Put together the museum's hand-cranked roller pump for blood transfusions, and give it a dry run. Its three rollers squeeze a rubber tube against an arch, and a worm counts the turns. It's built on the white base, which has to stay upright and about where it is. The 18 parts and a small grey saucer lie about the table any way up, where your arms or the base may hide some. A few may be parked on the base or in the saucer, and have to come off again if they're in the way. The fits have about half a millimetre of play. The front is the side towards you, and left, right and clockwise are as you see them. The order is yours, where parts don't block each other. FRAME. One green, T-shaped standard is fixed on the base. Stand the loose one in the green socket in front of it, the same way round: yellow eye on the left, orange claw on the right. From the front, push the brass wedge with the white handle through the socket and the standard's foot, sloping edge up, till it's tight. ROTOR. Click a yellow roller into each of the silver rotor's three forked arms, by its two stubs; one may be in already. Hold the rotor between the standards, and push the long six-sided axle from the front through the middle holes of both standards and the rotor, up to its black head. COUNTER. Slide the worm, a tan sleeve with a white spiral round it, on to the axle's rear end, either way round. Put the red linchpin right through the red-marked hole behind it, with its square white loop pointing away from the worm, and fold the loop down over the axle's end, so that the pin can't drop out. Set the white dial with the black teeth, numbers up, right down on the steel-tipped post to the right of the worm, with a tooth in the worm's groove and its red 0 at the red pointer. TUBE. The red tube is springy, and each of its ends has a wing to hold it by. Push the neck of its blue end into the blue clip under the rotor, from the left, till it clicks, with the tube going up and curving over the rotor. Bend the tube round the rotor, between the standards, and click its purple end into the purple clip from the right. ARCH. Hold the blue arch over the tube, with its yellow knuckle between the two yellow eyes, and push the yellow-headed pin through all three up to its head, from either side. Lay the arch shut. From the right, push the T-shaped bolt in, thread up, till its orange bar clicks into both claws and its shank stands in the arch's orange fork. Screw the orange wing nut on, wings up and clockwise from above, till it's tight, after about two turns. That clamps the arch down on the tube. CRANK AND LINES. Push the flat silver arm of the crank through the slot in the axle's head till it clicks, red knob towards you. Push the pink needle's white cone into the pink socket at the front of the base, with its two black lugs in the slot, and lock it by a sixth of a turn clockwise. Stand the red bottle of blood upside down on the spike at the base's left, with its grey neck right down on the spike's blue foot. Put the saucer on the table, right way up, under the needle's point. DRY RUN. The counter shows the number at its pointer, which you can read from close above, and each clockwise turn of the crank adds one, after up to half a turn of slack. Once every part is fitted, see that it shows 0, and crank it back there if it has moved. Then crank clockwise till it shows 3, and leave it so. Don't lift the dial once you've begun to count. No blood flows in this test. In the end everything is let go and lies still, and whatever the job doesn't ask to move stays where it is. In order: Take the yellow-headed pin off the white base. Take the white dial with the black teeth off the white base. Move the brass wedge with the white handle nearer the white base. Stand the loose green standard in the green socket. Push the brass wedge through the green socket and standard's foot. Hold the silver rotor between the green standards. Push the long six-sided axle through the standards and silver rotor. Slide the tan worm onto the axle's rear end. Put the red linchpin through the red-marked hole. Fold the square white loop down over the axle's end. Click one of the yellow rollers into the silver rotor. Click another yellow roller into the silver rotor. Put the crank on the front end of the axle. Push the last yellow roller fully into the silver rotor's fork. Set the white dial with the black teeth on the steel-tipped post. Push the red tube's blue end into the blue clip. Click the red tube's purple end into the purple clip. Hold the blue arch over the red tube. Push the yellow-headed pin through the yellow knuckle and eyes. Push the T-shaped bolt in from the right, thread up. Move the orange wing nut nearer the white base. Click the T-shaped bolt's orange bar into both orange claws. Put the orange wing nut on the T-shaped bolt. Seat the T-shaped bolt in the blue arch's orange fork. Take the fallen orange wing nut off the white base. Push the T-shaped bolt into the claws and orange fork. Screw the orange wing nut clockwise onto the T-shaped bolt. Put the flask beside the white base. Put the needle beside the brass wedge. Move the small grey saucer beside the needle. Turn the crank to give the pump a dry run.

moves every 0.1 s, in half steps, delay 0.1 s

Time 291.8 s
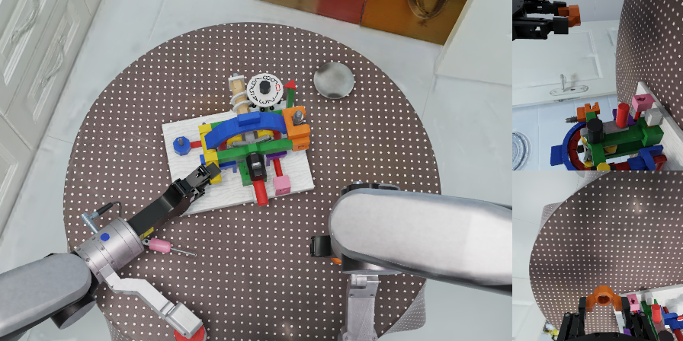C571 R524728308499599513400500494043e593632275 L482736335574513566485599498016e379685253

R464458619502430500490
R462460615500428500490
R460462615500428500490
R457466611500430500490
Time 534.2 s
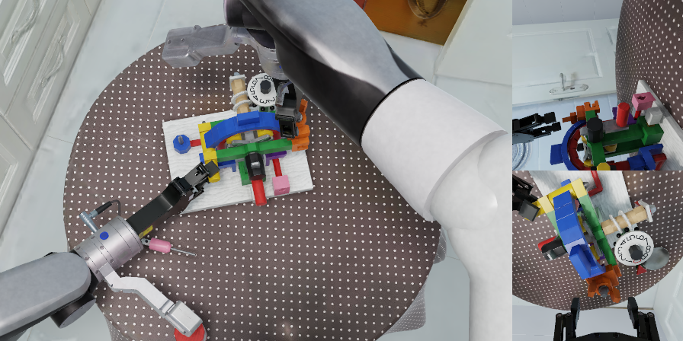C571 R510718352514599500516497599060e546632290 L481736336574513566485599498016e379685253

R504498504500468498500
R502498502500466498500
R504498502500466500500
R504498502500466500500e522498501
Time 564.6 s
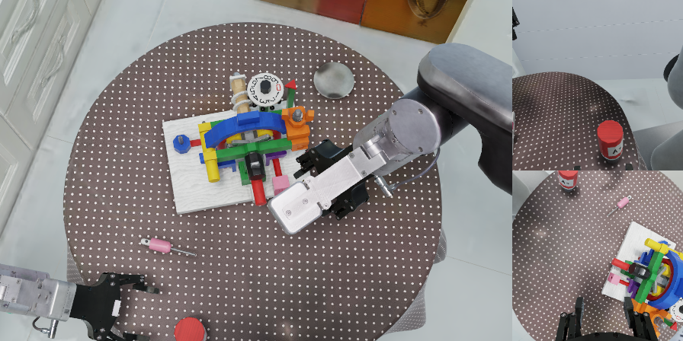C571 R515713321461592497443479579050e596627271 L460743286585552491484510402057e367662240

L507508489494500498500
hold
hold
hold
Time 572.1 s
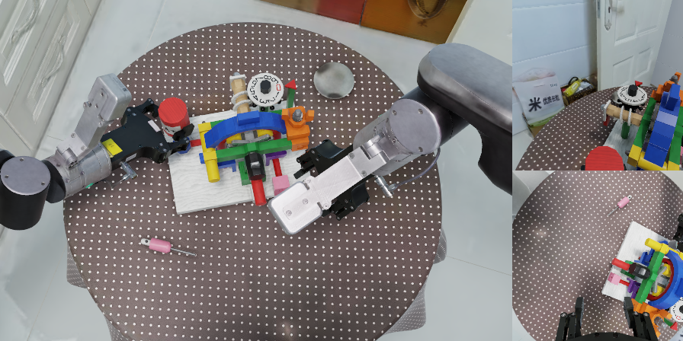C571 R515713321461592497443479579050e596627271 L468738356566547559567500425040e379683258

L502520496
L500522498
L500500500500500500490
L500500500
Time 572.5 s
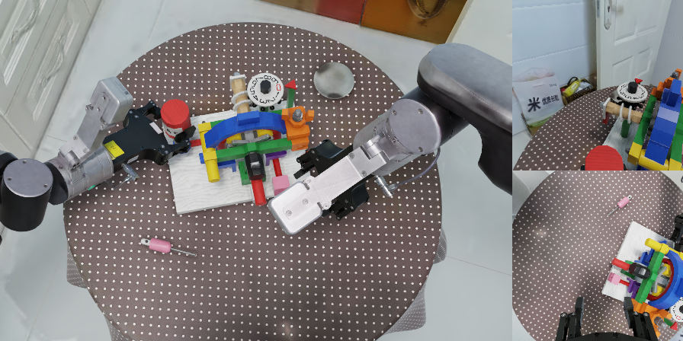C571 R515713321461592497443479579050e596627271 L468740356566546559566500425040e380683258

hold
L498504500
L500504500
L500504500
L498504498500500498506
L498502496502500498500
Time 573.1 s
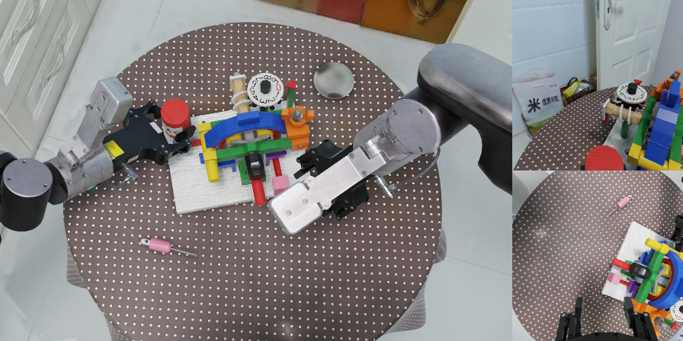C571 R515713321461592497443479579050e596627271 L468739356567546559566500425040e380683258

L498504496
L498504498
L498506500
L498508500
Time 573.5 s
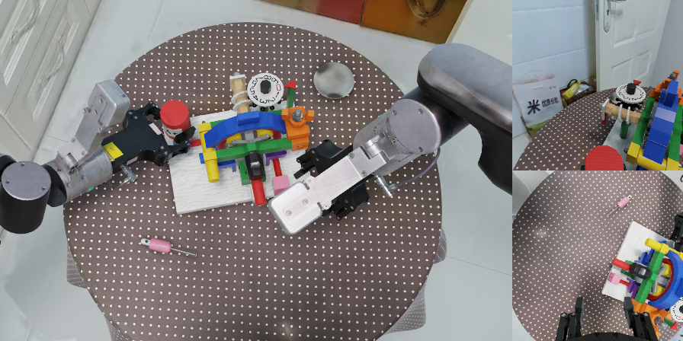C571 R515713321461592497443479579050e596627271 L468739356567545559566500425040e380683257

L498510500
L500512498
L500514498
L500516498
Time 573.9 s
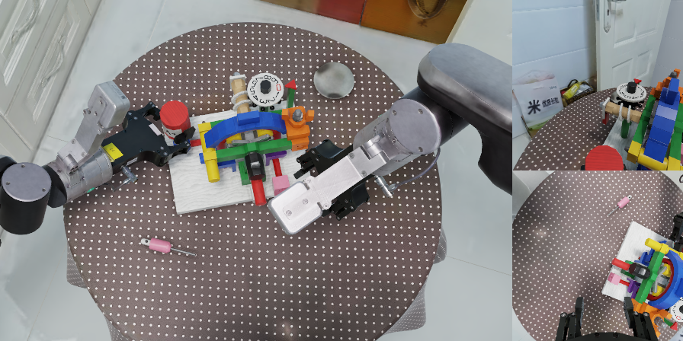C571 R515713321461592497443479579050e596627271 L468740356567544559566500425040e380684257

L500516500
L500516500
L498514500
L498514498
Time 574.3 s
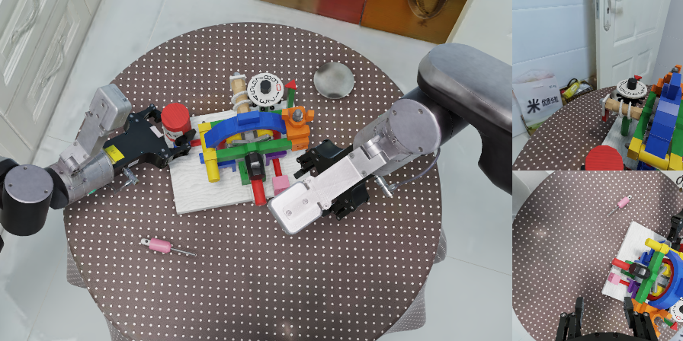C571 R515713321461592497443479579050e596627271 L468742356567545559566500425040e380685257

L498516498
L500500500500500500500
hold
hold
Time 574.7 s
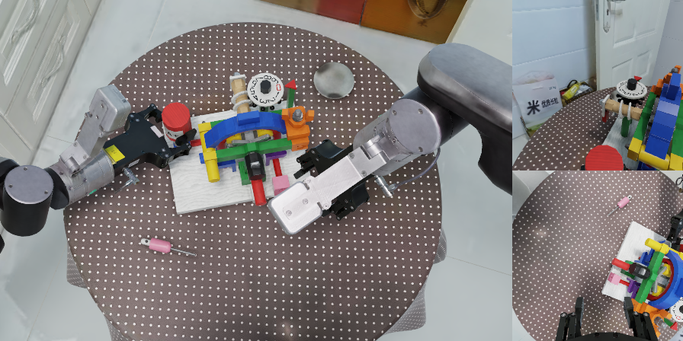C571 R515713321461592497443479579050e596627271 L468742356568544559566500425040e380685257

hold
L498502498500500500508
hold
L498504498
L498506498
L498508498
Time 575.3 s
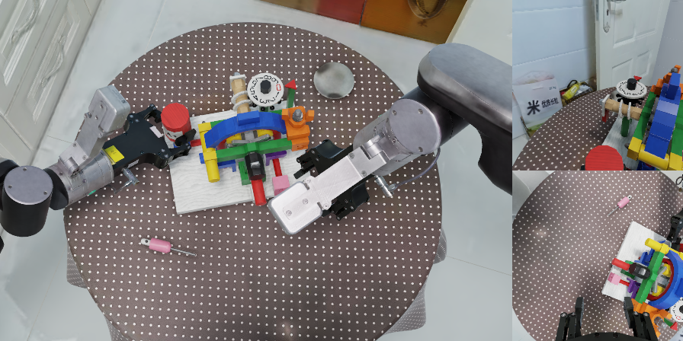C571 R515713321461592497443479579050e596627271 L468742356568543560566500425040e380685257

L498510498
L498512498
L498512500
L498512500
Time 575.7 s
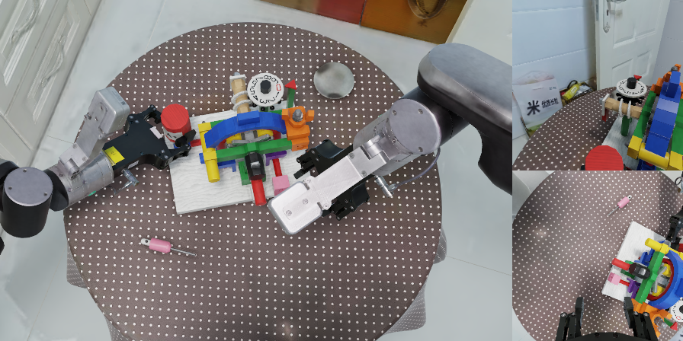C571 R515713321461592497443479579050e596627271 L468743356568543560566500425040e380685257

L500512500
L500510498
L498512498
L498512498
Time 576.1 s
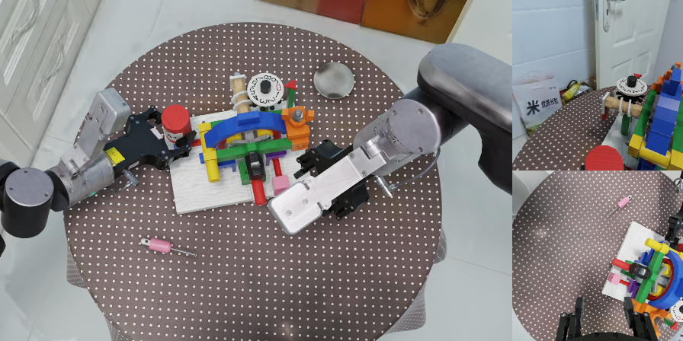C571 R515713321461592497443479579050e596627271 L468744356568543560566500425040e381685257

L498510498
L500500500500500500500
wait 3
L500502500500500500514
L500502500500500500514
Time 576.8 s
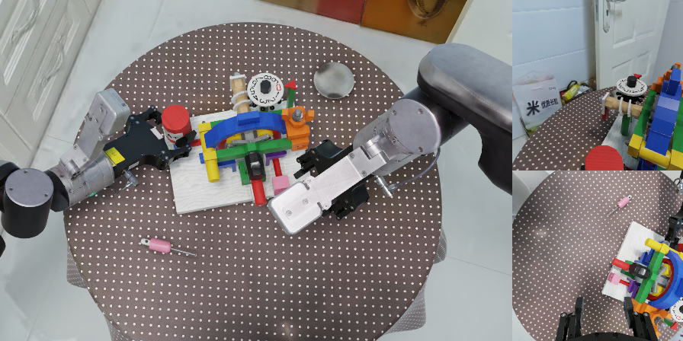C571 R515713321461592497443479579050e596627271 L468744356568543560566500425042e381686257

L500502500500500500510
hold
hold
hold
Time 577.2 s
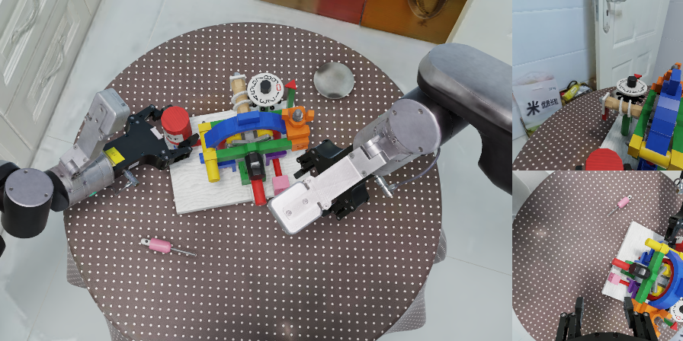C571 R515713321461592497443479579050e596627271 L468744356568543560566500425053e380685257

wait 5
R478520495496512506484 L485490485
R453542491493524513484 L470480472
R429566481485532519489 L449466455496498504500
R414578478483538521500 L438456444493498509500
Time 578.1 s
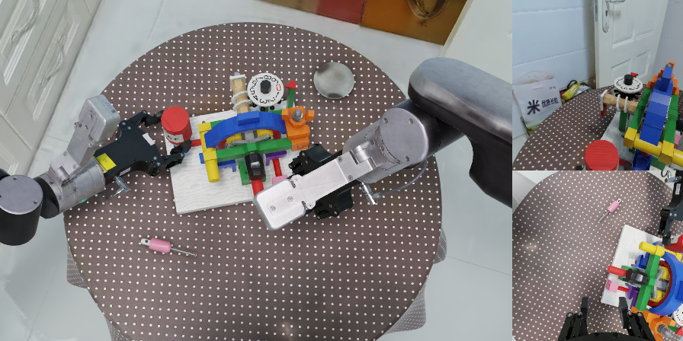C571 R509718321455589500455478587036e595631273 L465741352568543559566500425053e377681253

R412586474481542521500 L427446429485494517500
R410584470479540521500e488592531 L422438417478492526500
R410586470481540521500e486604527 L424430413476494528500
R408586468482542523500 L424426417478494528500
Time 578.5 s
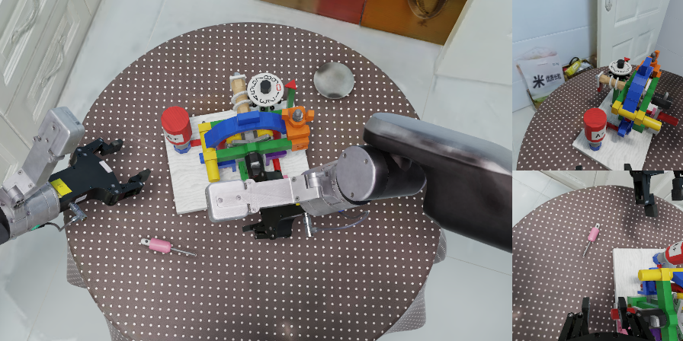C571 R492734319442581507488483598035e592645279 L450732336559560554569498427053e368665242

R410586466480540523500 L442442438485494521500
R410586468480540523500 L459456457491496515500
R428568475485532519500 L478478477495498508500
R446550474487522513500 L492488495
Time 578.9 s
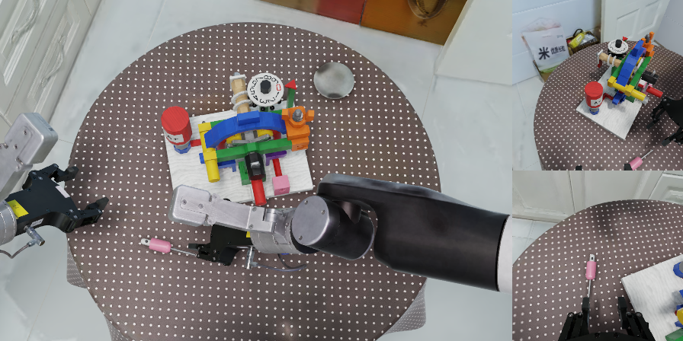C571 R475749315433573517519495598035e587664283 L440722324548573549571499430053e365650231

R471524488492510507500
R487508493e496520496
Re502510496
hold
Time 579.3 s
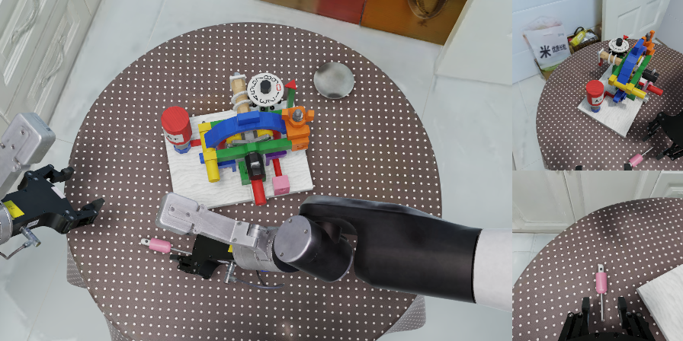C571 R469754313432570519526500597035e584672283 L439722324548573549571500430053e365649231

hold
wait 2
R486518503
R474532506
R472528500500498500500
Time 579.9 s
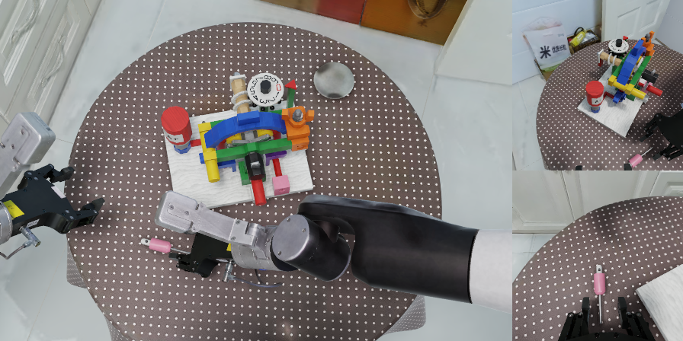C571 R468756314432571519527500596035e583673283 L439721324548573549571500430053e365649230

R476524500
R478520501
R480518499
R486512497
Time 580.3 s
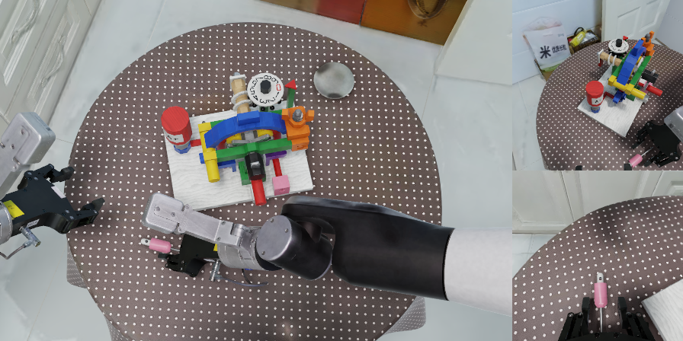C571 R464760314432571519526500597035e578676284 L439721324548573549571500430053e365649230

R488510499
R488512499
R486512499
R486512497
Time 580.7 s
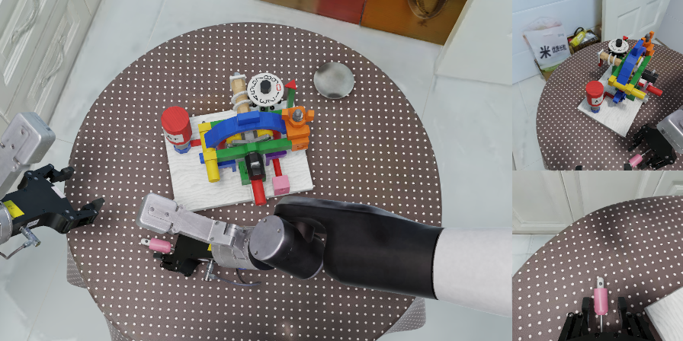C571 R462763315432571519526500597035e575678285 L439721324548573549571500430053e365649230

R486510499
R492506499500498500465
R496502496500498500465
R498500498500498500477
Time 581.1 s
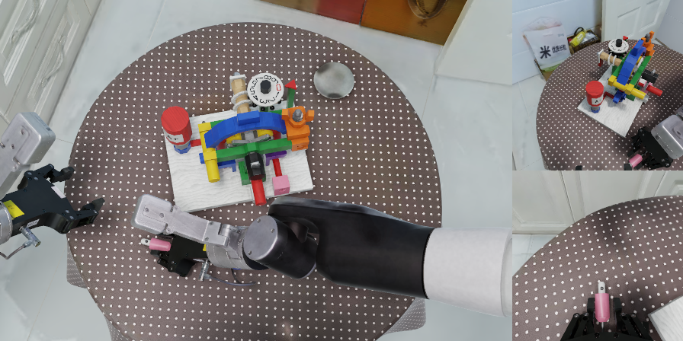C571 R460764315432571518526500597023e573679285 L439721324548573549571500430053e365649230

R496500498500498500485
R496500498500500500485
R498500498500500500485
hold
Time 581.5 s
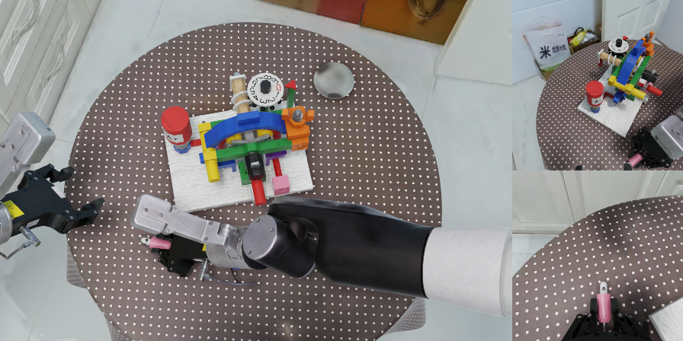C571 R460764315432571518525500597016e573679285 L439721324548573549571500430053e365649230

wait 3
R504468498500502500490
R508436497500506500490
R526440504504522502490
R544464503504534500490
R558488492498536500490
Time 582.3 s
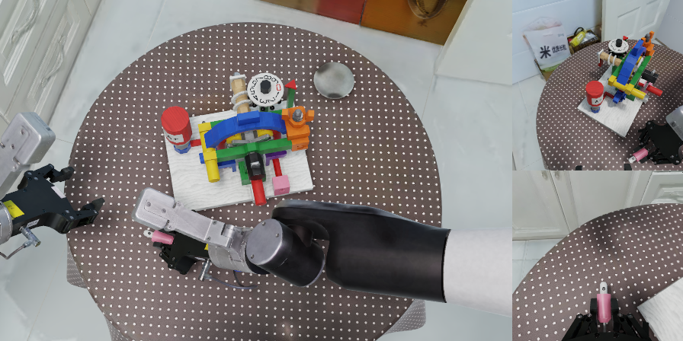C571 R464755315434571526536499593016e579677284 L439721324548573549571500430053e365649230

R558490496500536500490e549532461
R564498502500538500490e547534457
R566502500498540502490
R573506505498540500490
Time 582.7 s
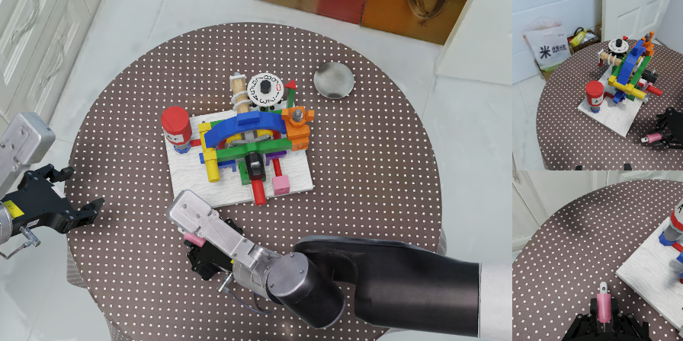C571 R476754315444571543560498580016e588681276 L439721324548573549571500430053e365649230

R573508505500538500490
R573508509500538500490
R575510505498538500490
R573508509500538500490e523526458
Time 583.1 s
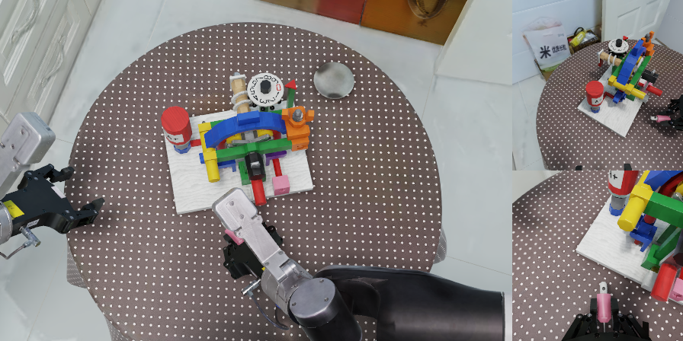C571 R489755317457571556577498563016e594685270 L439721324548573549571500430053e365649230

R567508506500536500490e519526461
R542506501500524500490
R533508508500520500490
R531506516500524500490
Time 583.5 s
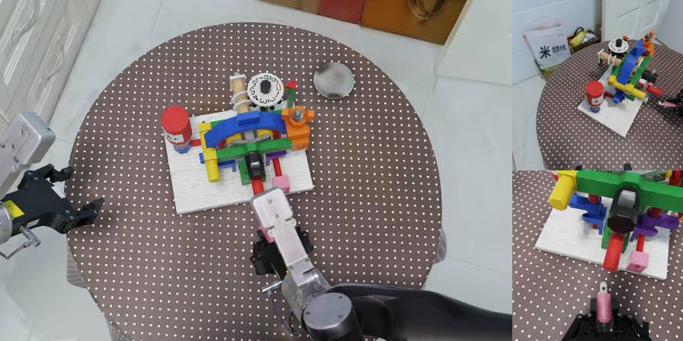C571 R502756319472571565591497542016e597689264 L439721324548573549571500430053e365649230

R531508516500522500490
R515504509500512500490
R509506511500510500490
R505504516500512500490
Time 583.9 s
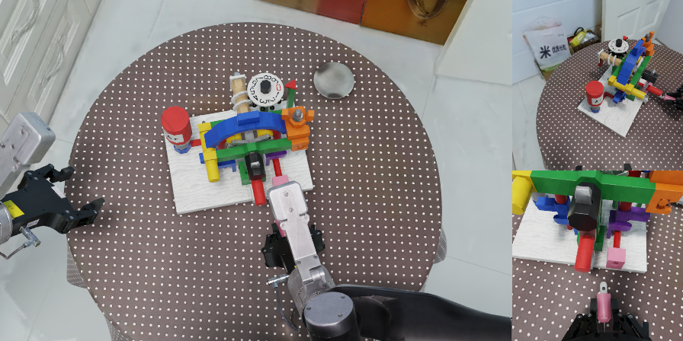C571 R507757321481571568595497531016e596691263 L439721324548573549571500430053e365649230

R505506516500512500490
R503504516500510502490
R505506514500510500490
R505504516502510500490e488518495
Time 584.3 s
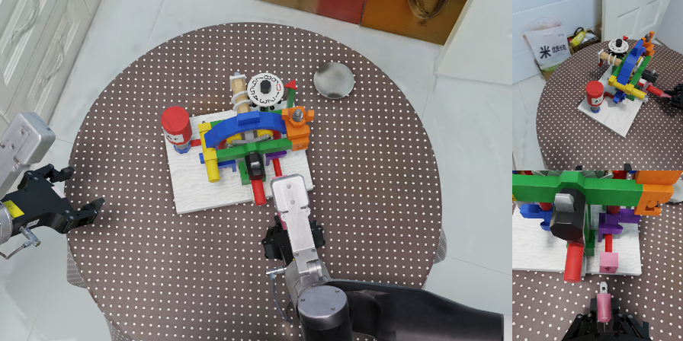C571 R508759324486571569597497523016e594693264 L439721324548573549571500430053e365649230

R503504512500508500490e490516495
R502504504
hold
hold
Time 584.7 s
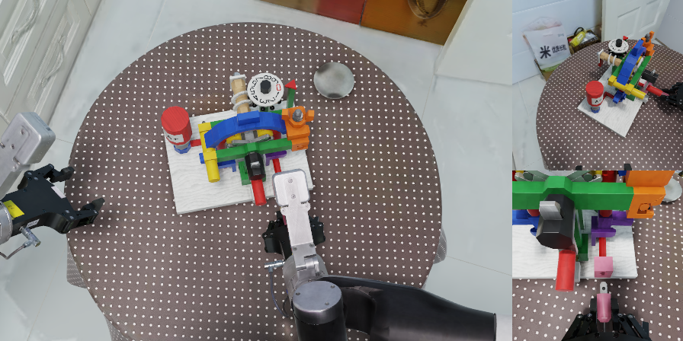C571 R509759326489571570598497519016e593695263 L439721324548573549571500430053e365649230

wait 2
R500500504500500506490
R500498504501500510490
R505498510
R501498514
